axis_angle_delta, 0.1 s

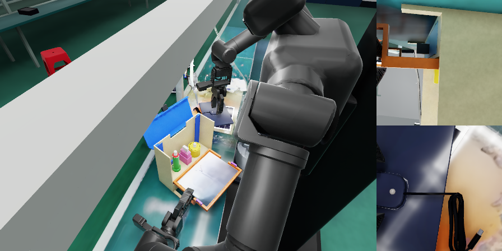R 279 -374 30, 2 1 -100, 67 -74 1, 58. L 203 175 59, -5 -100 -3, 3 -3 100, 13. Camera 47 545 788, 29 -67 -69, -92 -40 0

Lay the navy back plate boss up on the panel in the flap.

right position: -0.2 0.3 -0.9; rotation: 0.52 0.81 0.26 0.4; gripper: 5.8
left position: -0.1 1.1 -0.2; rotation: 0.74 0.53 -0.41 0.5; gripper: 1.4
